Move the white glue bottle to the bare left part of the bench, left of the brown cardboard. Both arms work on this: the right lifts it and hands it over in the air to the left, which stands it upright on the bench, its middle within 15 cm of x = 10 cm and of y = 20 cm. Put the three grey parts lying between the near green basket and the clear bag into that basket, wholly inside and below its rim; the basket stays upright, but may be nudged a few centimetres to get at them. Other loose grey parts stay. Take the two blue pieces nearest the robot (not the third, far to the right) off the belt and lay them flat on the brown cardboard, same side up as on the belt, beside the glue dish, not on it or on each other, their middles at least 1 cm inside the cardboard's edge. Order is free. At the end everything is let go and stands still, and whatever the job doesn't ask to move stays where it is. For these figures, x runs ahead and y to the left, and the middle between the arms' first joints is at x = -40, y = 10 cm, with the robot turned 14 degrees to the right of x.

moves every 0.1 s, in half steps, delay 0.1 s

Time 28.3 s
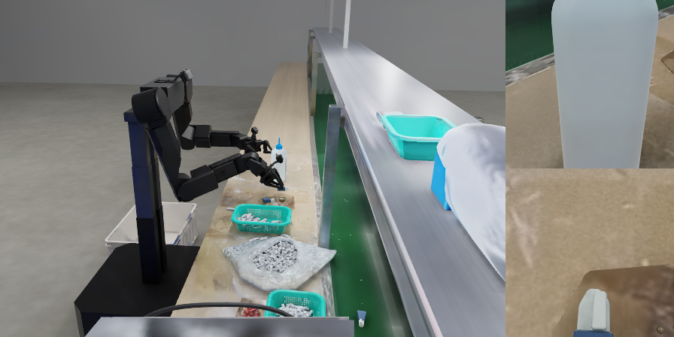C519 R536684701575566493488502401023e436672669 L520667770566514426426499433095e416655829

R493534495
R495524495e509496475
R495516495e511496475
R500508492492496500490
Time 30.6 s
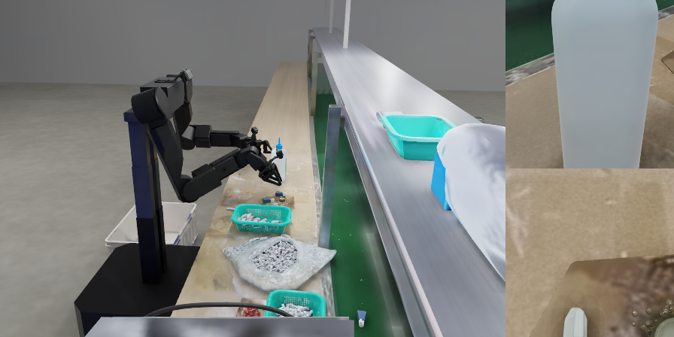C519 R534675698571571493489502401037e440669661 L520667770566514426426499433096e416655829

R489480359496504511492
R487486359503504512500
R489480359502504508493
R490480355500506508500
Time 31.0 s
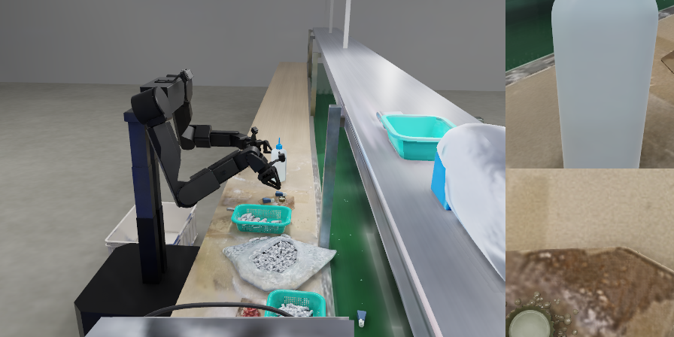C519 R531673674563578495490501401027e439666642 L520667770566514426426499433096e416655829

R488482355500504510493
R490484357500504510495
R489486353498506511493
R488490355499506513500
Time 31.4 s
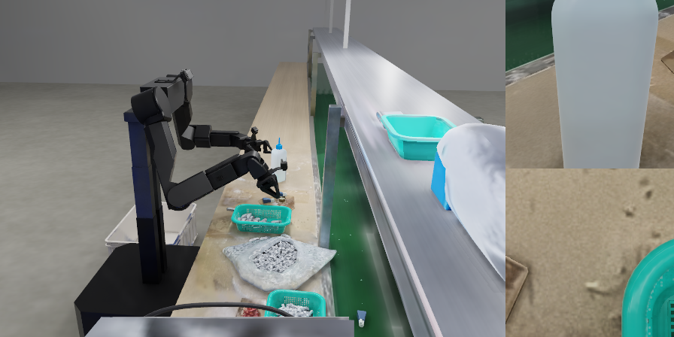C519 R528671645554584496490502401017e434657622 L520667770566514426426499433096e416655829

R487496353499506515493e476438411
R487498351499508515495e478430411
R486496349495506515500
R487500359500506516500
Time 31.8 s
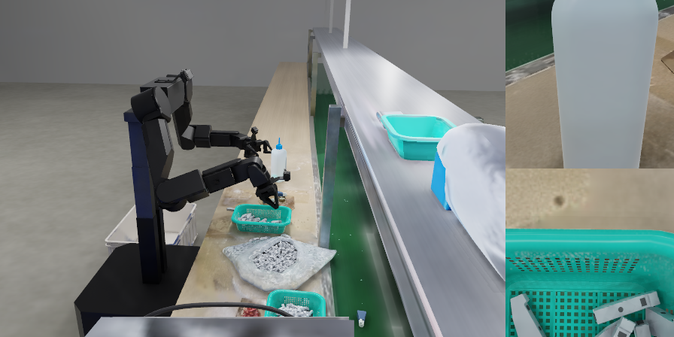C519 R525671618544590496489501401009e429647607 L520667770566514426426499433096e416655829

R490520392501506512500
R490540420500506508500e489466470
R489566468501504506500e489486486
R486578491495502505500
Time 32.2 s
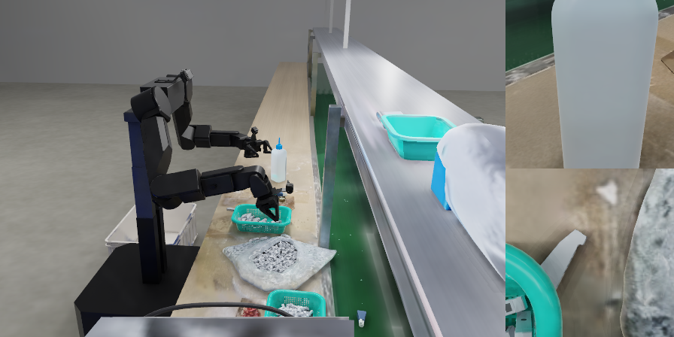C519 R525676602541591495486501401009e427641600 L520667770566514426426499433096e416655829

R479556525
R468542548502498508500
R470520556
R477502554
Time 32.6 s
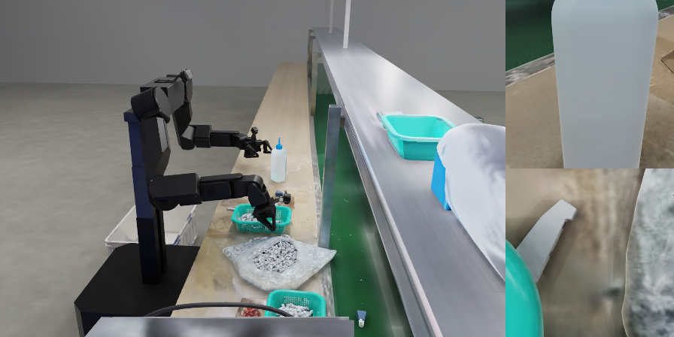C519 R522683605538592495484501401009e425641600 L520667770566514426426499433096e416655829

R484482530500494498500e489488488
R490466508500492498500e492470475
R477460479496470499505
R470460468497450497505
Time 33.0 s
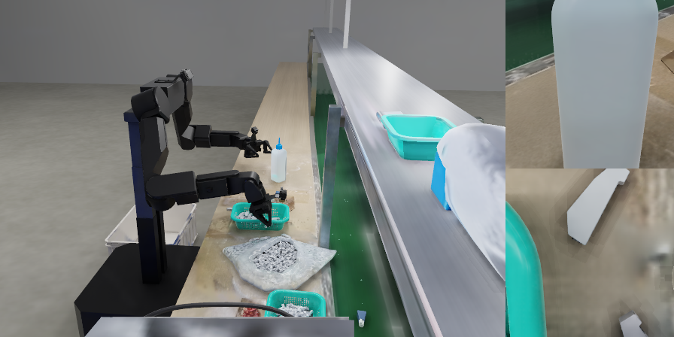C519 R518681611537593499492502400009e423639598 L520667770566514426426499433096e416655829

R454468451495444497515
R443484447496444501512
R448506452495454505514
R463514463497464505508
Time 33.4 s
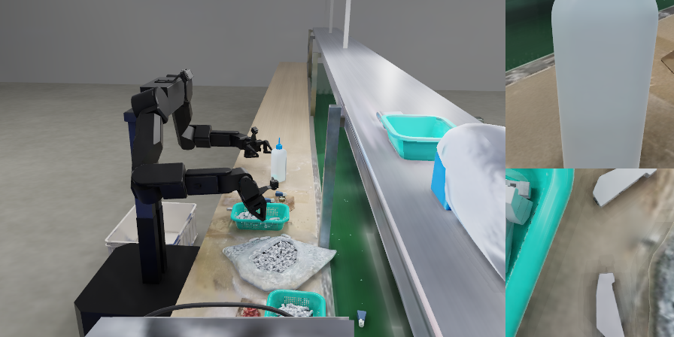C519 R511673605539591514535500406025e416626588 L520667770566514426426499433096e416655829

R484524485501482504505
R498530492
R504522499
R501522506
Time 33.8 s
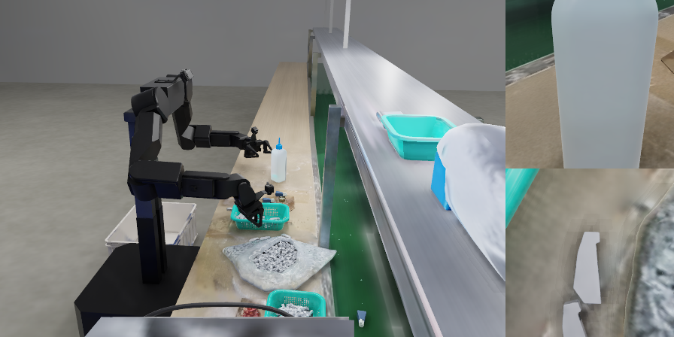C519 R508677601535592519545501410031e415622587 L520667770566514426426499433096e416655829

R501514506
R501508504
R501506504
R501506504
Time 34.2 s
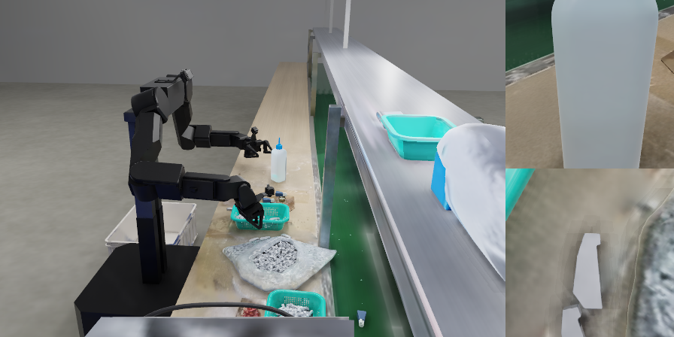C519 R508678601535592519545501410031e415623587 L520667770566514426426499433096e416655829

R501506504
R501504504
R501504504
hold
hold
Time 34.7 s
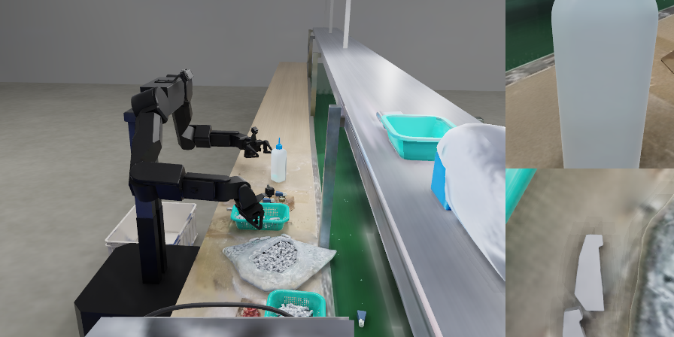C519 R509678601535592519545501411031e416624588 L520667770566514426426499433096e416655829

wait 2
R512520508
R523538513500504500500
R527552521
R522556517
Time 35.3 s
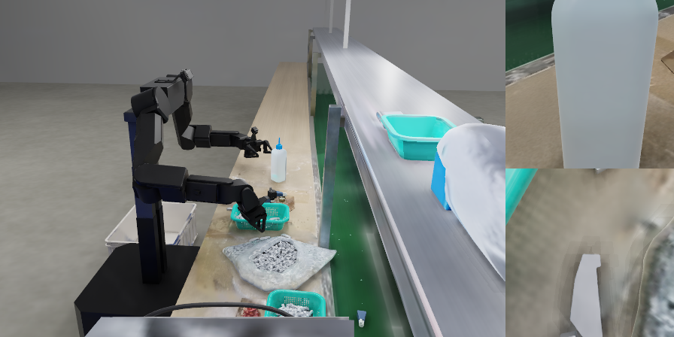C519 R512684604536592518544500410031e419627589 L520667770566514426426499433096e416655829

R515540503
R508526500
R503512495
R503508497
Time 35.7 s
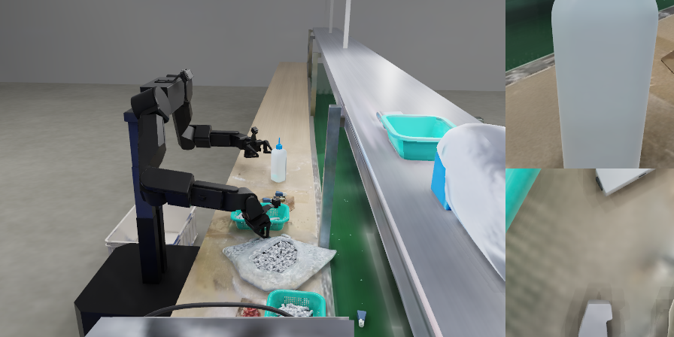C519 R514691605535592518544501410031e422630592 L520667770566514426426499433096e416655829

R502504500
hold
hold
hold
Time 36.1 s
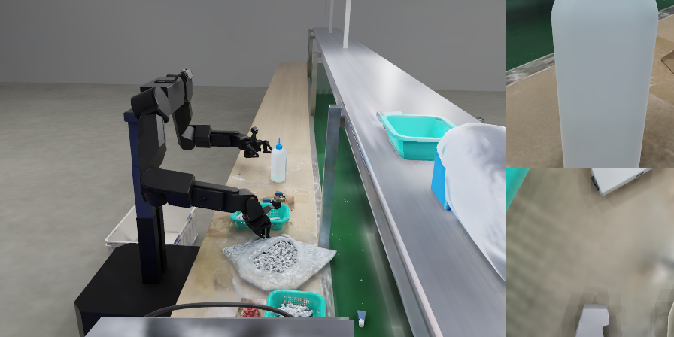C519 R515691604535592518544501410031e422631592 L520667770566514426426499433096e416655829

R500500500500500500469
R500500500500500500469
R500498500500500500483
R500498500500500500487
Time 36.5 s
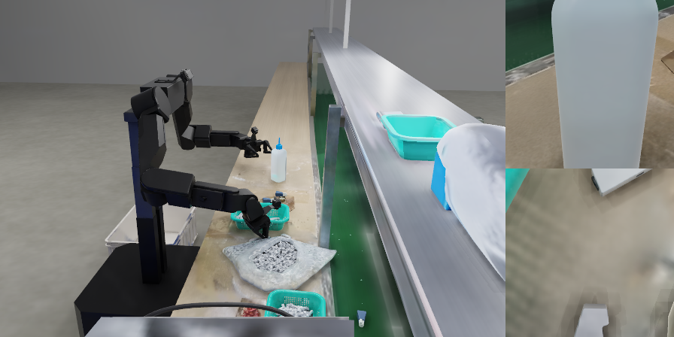C519 R515691604535592518544501410014e422631592 L520667770566514426426499433096e416655829

R500500500500500500487
R500500502500500500487
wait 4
R489472496
R479444490
R472414484
R464406477
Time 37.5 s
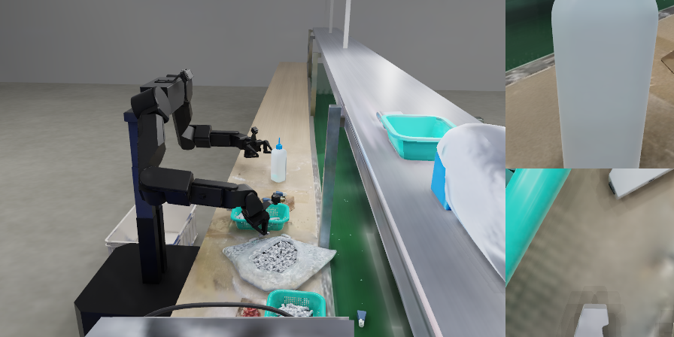C519 R512683604534592519544502410014e420628590 L520667770566514426426499433096e416655829

R489432515498506498490
R514462554498512498490
R541488608503512497490
R557496633503514495490
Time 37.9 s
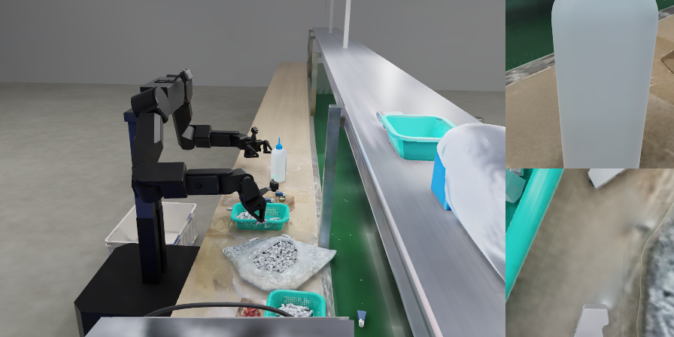C519 R512674607535593513534500406014e419626590 L520667770566514426426499433096e416655829

R564492639503516493490
R561490632503516495490
R542516595503508495490e558526538
R528544561503504497490e534512523
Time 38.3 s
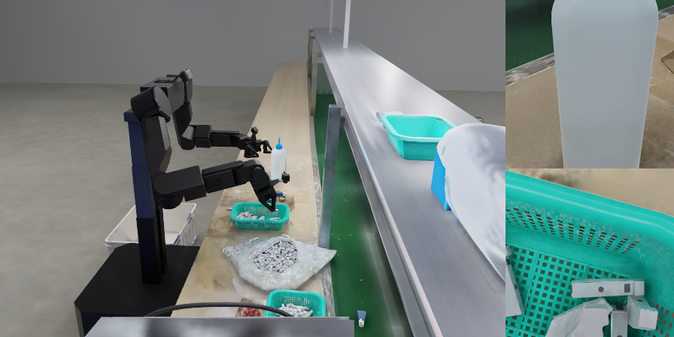C519 R524675631538592509521501402014e430639600 L520667770566514426426499433096e416655829

R501566512497504505490
R501570496
R493548495
R486532493499502506490
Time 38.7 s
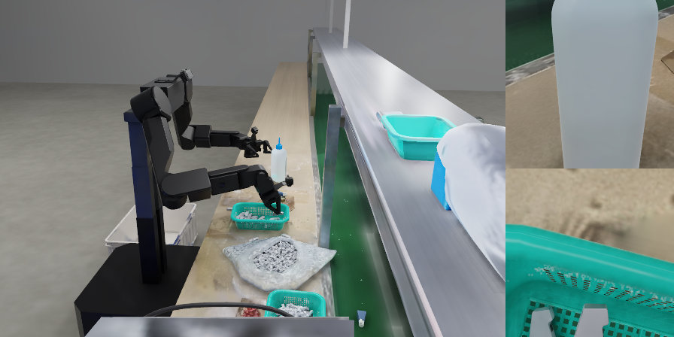C519 R528684636540591508519501402014e435641604 L520667770566514426426499433096e416655829

R488516494499500504514
R490512494498500502514
R492512494500502502512
R492512494
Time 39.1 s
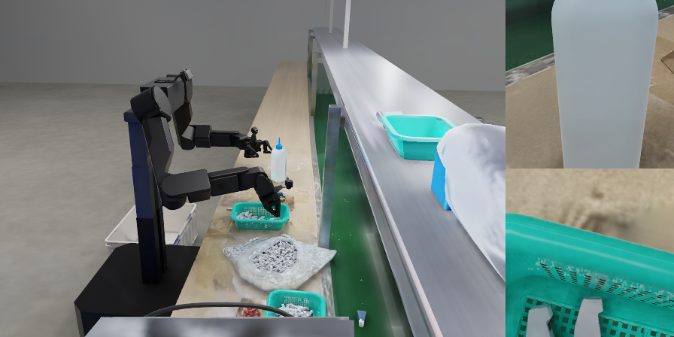C519 R527684636540591509520501402025e435642604 L520667770566514426426499433096e416655829

R492512494
R495506495
R497502497
hold
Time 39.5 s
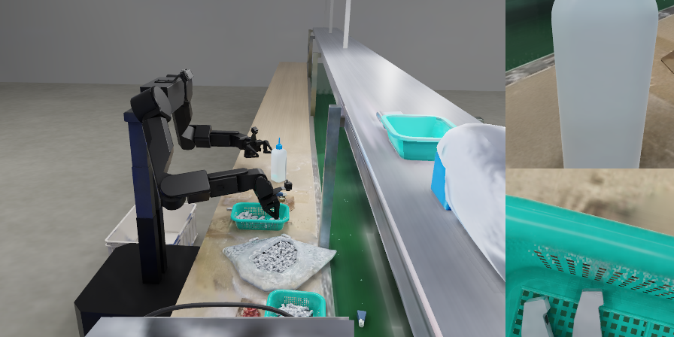C519 R526686636538592508519501402026e434642604 L520667770566514426426499433096e416655829

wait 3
R500472500
R500446500
R500420490499494496500
R500406482500490492500
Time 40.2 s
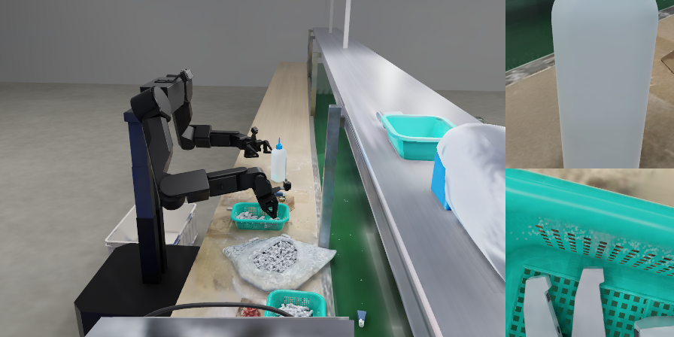C519 R523683636534594509520502402026e432639601 L520667770566514426426499433096e416655829

R481428445500482492500e467428438
R458458421501472494500e442414427
R437484383491470498500
R430500389496468501500
